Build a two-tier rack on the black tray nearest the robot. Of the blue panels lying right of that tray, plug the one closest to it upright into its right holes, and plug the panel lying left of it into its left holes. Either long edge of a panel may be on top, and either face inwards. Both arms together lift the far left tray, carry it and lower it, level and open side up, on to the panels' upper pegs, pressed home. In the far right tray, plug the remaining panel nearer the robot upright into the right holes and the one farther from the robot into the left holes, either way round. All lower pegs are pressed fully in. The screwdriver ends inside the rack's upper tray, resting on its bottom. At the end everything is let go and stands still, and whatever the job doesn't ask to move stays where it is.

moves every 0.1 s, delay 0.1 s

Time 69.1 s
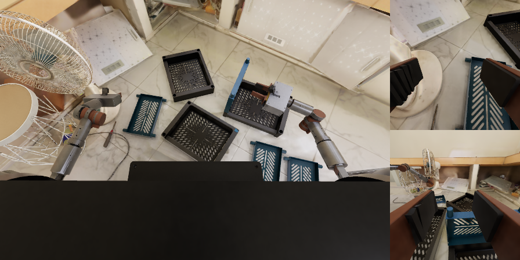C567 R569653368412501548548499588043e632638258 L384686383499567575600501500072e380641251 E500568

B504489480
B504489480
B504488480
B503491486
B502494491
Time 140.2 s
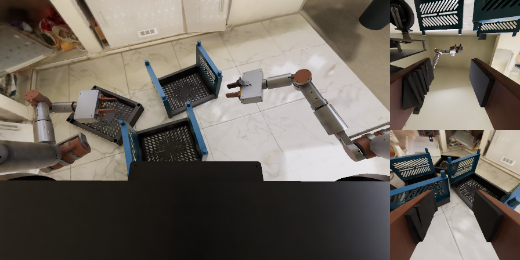C569 R538657358415551515518500598044e637630280 L410656340600503506494499600044e377636273 E500568

hold
hold
hold
hold
L497502500501500502500e499500500
L491508502505500506500e495499500
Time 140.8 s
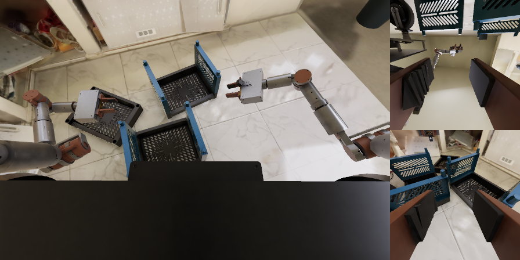C569 R538657359415551515517500598044e636630281 L409656340600503507493499600044e376636272 E500568

L483515503511500512500e490498500
L474521504515500517500e487498499
L466525505519501521500e484497500
L459526506521503523500e482495500
L453525505521505525500e480494500
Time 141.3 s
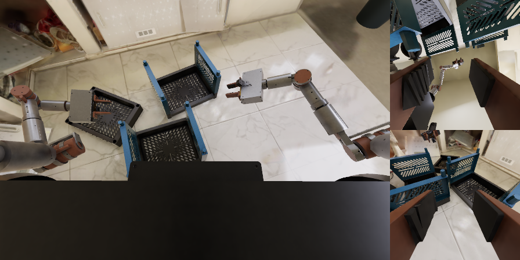C569 R538657359415551515517500598044e636630281 L394667342594532511500468595044e370634272 E500568

L448522505520507526500e480494500
L446519505519509526500e481494500
L449514504517509524500e483494500
L456509503514508520500e486495499
L466506502510507515500e489496500
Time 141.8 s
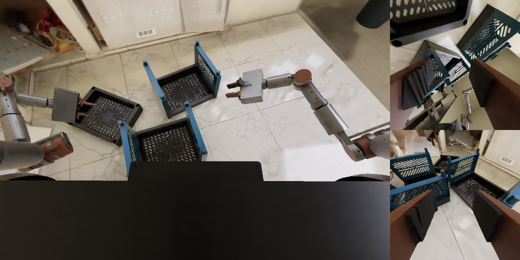C569 R538657359415551515517500598044e636630281 L368676344573566515534445577044e362632272 E500568

L479503501505504509500e493497501
L492501501502502503500e497499501
hold
hold
hold
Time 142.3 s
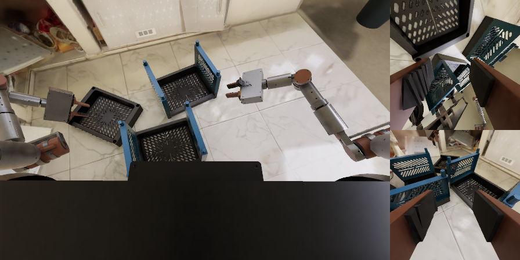C569 R538657359415551515517500598044e636630281 L363677344569571516541445572044e359630272 E500568

hold
L498501500500500501500e499500500
L492501501503503504500e496499500
L484502503506506508500e493497500
L476503505509509512500e489495500
L470503506511513515500e486494500
L464501507511516518500e483492500
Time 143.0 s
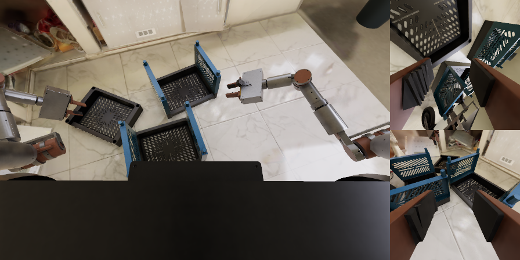C569 R538657359415551515517500598044e636630281 L353678347558580517560444558044e355629272 E500568

L459499508512518520500e482491500
L456497509512520521500e481490499
L454495510511522522500e480489499
L454492511511524523500e481489499
L455489511509524523500e482489499
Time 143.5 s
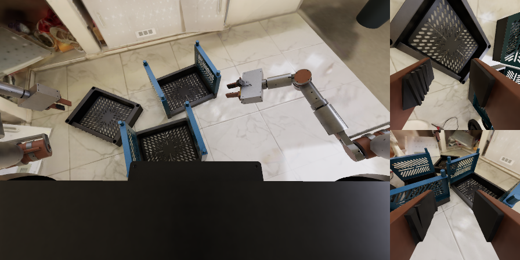C569 R538657359415551515517500598044e636630281 L330676352530593520593467515044e346623272 E500568

L457487510507524522500e482488499
L460486511506524521500e483489499
L464486510505522520500e486490499
L470486509503519517500e488491499
L476487508502515514500e490492500
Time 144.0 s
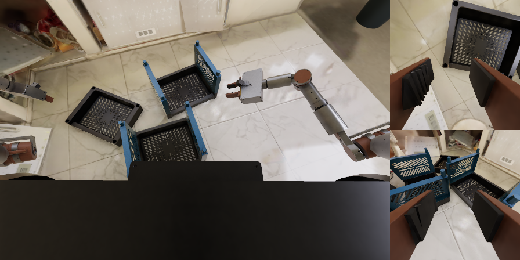C569 R538657359415551515517500598044e636630281 L310669358502597524596505472044e338618272 E500568

L483490506501511510500e492494500
L491495503500507506500e495496500
L496498501500503502500e498499500
hold
hold
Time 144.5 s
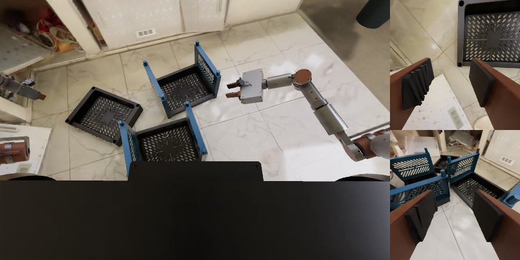C569 R538657359415551515517500598044e636630281 L305666359495597525591514462044e335616271 E500568

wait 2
L500509500
L500519500
L500534499
L500547499
L501553498499499500506
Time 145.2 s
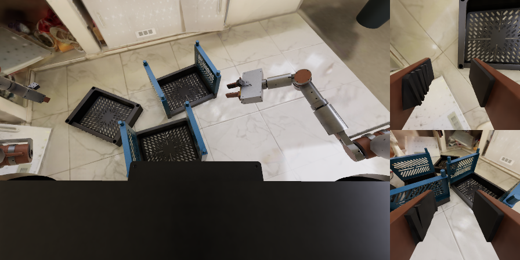C569 R538657359415551515517500598044e636630281 L304679360495597526591515462044e338618271 E500568

L501552498499499500506
L501552498499500500505
L501552498
L501544498
L501536499
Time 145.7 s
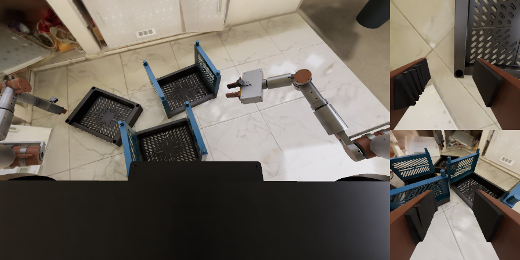C569 R538657359415551515517500598044e636630281 L304706359494597524592515463053e343622273 E500568

L501524500
L501515500
L500506501
hold
hold
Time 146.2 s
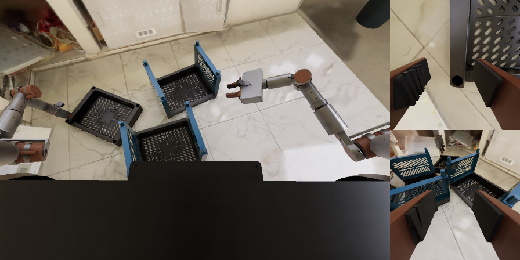C569 R538657359415551515517500598044e636630281 L304713359494597524592515463053e345622276 E500568

hold
L501504503
L502507506
L502512506
L501516506
L501516503
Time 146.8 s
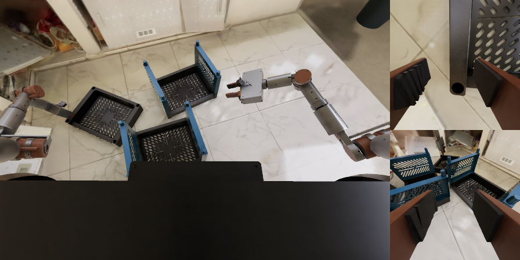C569 R538657359415551515517500598044e636630281 L304717361494597524591515462053e346620280 E500568

L501514501
L501514500
L501514500
L501512501
L500510501
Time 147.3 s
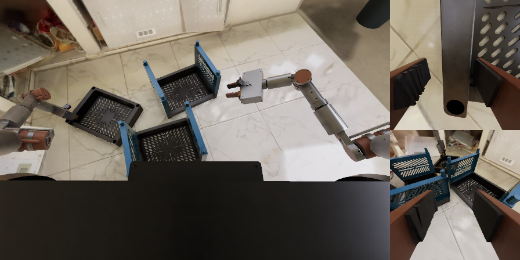C569 R538657359415551515517500598044e636630281 L305725361494597524591515462053e347618286 E500568

L500507500
L501504500
L501502500
hold
hold
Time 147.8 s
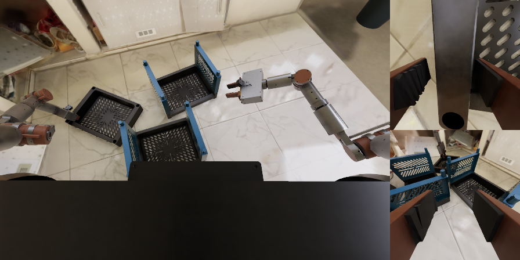C569 R538657359415551515517500598044e636630281 L305727361494597524591515462053e348616290 E500568

hold
L500500500500500500460
L500500500500500500460
L500501500500500500466
L500501500500500500468
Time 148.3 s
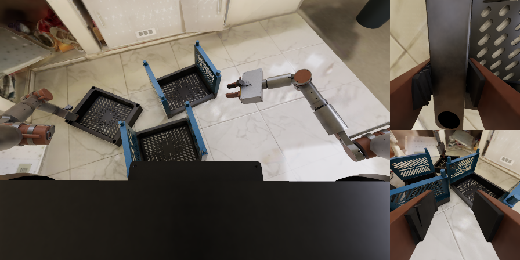C569 R538657359415551515517500598044e636630281 L305727361494597524591515462033e348616290 E500568

L500500500500500500468
L500500500500500500468
hold
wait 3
L497499498501497500490
L494499496501495500490
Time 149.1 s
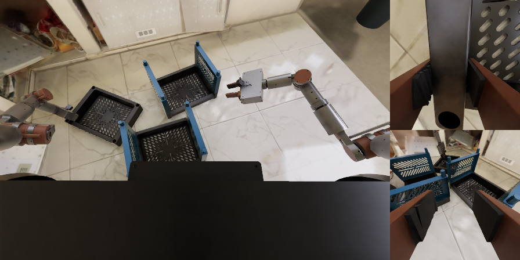C569 R538657359415551515517500598044e636630281 L305726362494597525592515463033e348617288 E500568

L492500490500491500490
L491498487500488500490
L494500484500487500490
L499501483500487500490
L505501482500487500490
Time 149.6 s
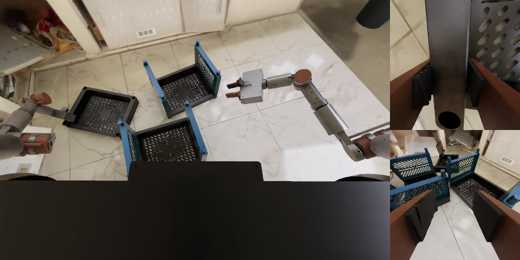C569 R538657359415551515517500598044e636630281 L302726355489597523598515484033e349623279 E500568

L510501482500487500490
L516502481499488500490
L520502480499488500490
L523502481500489500490
L525502482500490500490
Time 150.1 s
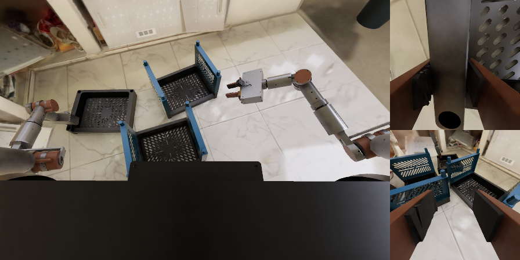C569 R538657359415551515517500598044e636630281 L310726346484597519599515507033e357632267 E500568

L526502484500491500490
L527502484500492500490
L527502485500493500490
L527502486500493500490
L527502487500493500490
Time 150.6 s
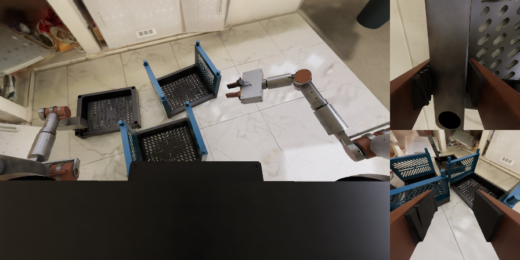C569 R538657359415551515517500598044e636630281 L324726338481597517596515524033e369638257 E500568

L528501487500493500490
L528502487499494499490
L528502488499495499490
L528502489500495500490
L528503488500495500490
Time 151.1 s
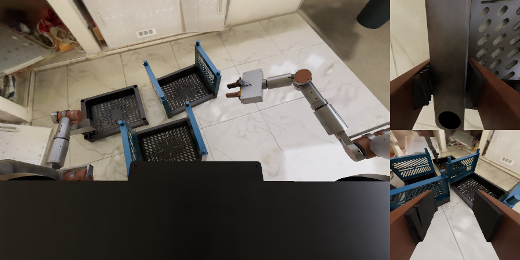C569 R538657359415551515517500598044e636630281 L337726333479597515592514536033e382642252 E500568

L524502490500496500490
L520502492500497500490
L514502494
L509501496499499500490
L503500498
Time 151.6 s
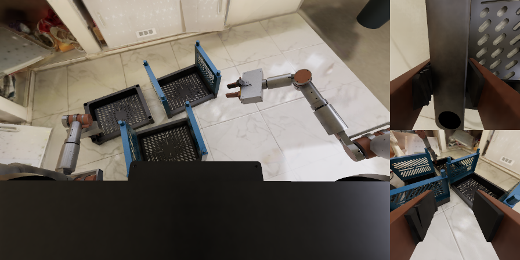C569 R538657359415551515517500598044e636630281 L346726329478597514589514542033e390643248 E500568

hold
hold
hold
L500501500500501500523
L500501500500501500523
L500501499500500500516
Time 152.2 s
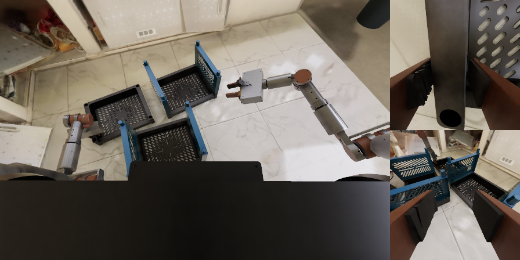C569 R538657359415551515517500598044e636630281 L346727329478597513590515541055e391643248 E500568

hold
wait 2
L501493500
L502486499
L503473499
L503464498
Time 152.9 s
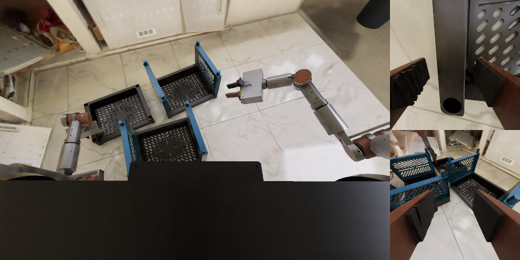C569 R538657359415551515517500598044e636630281 L347720328478597512590515541055e391643247 E500568

L503467499
L503472500e495501496
L502481500e491500496
L501488500
L501495500
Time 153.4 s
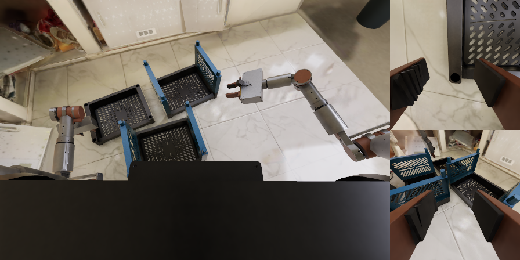C569 R538657359415551515517500598044e636630281 L349708327478597513590515541055e391643246 E500568

hold
hold
hold
R500494500e500493500 L500493500e500493500
R500486501e500486500 L500486500e500486500
R500482500e500482500 L500482500e500482500
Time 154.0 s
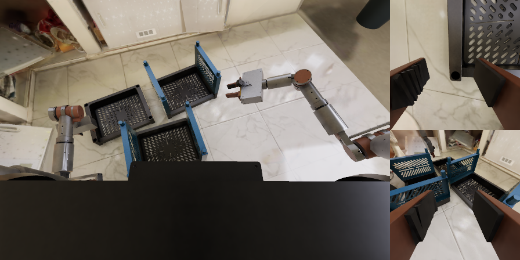C569 R538655359415551515517500598044e636628281 L349706327478597513590515541055e391641246 E500568

R500482500e500482500 L500482500e500482500
R500482500e500482500 L500482500e500482500
R500481500e500481500 L500482500e500482500
R500481500e500481500 L500482500e500481500
R500482500e500482500 L500481500e500481500
